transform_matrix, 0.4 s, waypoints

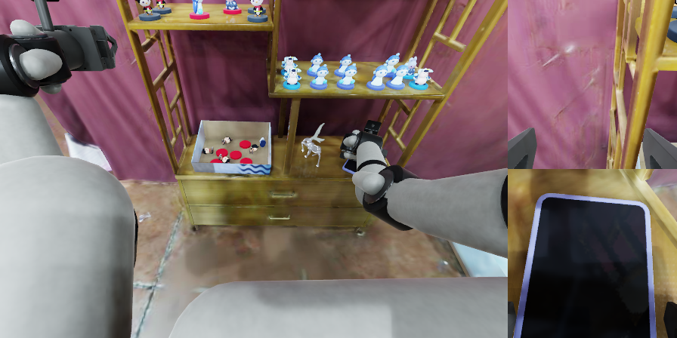R 676 -352 24, 56 -45 -69, -56 -82 9, 89. L 563 362 425, 98 -2 -17, -2 -100 0, 63. Base. Camera 60 63 565, 72 -2 -70, -2 -100 1
right matrix: 0.610 -0.563 0.557 0.676 -0.343 -0.822 -0.454 -0.352 0.714 0.086 -0.695 0.024; gripper: 0.089
left matrix: 0.173 -0.015 0.985 0.563 -0.002 -1.000 -0.015 0.362 0.985 0.001 -0.173 0.425; gripper: 0.063
base: 0.000 0.000 0.000

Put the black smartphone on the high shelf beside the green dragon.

right matrix: 0.584 -0.592 0.555 0.670 -0.396 -0.805 -0.442 -0.350 0.708 0.038 -0.705 0.015; gripper: 0.090
left matrix: 0.170 -0.016 0.985 0.563 -0.001 -1.000 -0.016 0.362 0.985 0.001 -0.170 0.425; gripper: 0.064
base: 0.000 0.000 0.001
